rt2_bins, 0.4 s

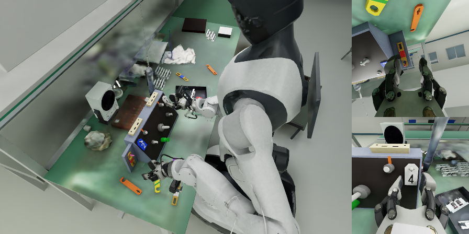R 408 -66 157, 99 8 -13, 8 -100 2, 46. L 309 362 149, 79 13 -60, 2 97 24, 45. Camera 48 628 995, 26 -56 -79, -91 -41 0

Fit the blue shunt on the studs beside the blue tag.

0 105 108 139 130 151 126 168 128 128 128 128 128 128 159
